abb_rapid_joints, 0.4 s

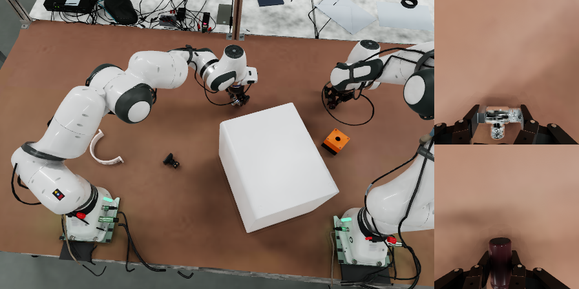R joints 1 28 4 -120 -2 146 15, 568 -474 24, -2 1 -100, -15 -99 -1, 31. L joints -38 55 -11 -76 12 137 -13, 544 -23 22, 8 -11 -99, -62 -78 4, 58. Camera -229 21 1134, 43 3 -90, 8 -100 1
T_ROB_R: MoveAbsJ [0.5,27.9,4.2,-120.1,-1.9,145.6,15.0], vmax, fine, tool0;
T_ROB_R: g_MoveTo 30.9;
T_ROB_L: MoveAbsJ [-38.3,55.1,-10.8,-75.9,11.8,137.0,-12.7], vmax, fine, tool0;
T_ROB_L: g_MoveTo 57.6;

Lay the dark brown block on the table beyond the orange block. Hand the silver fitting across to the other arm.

T_ROB_R: MoveAbsJ [0.5,28.1,3.8,-121.9,-2.4,148.4,15.1], vmax, fine, tool0;
T_ROB_R: g_MoveTo 0.1;
T_ROB_L: MoveAbsJ [-39.5,56.4,-9.5,-74.4,13.3,137.1,-13.4], vmax, fine, tool0;
T_ROB_L: g_MoveTo 17.2;
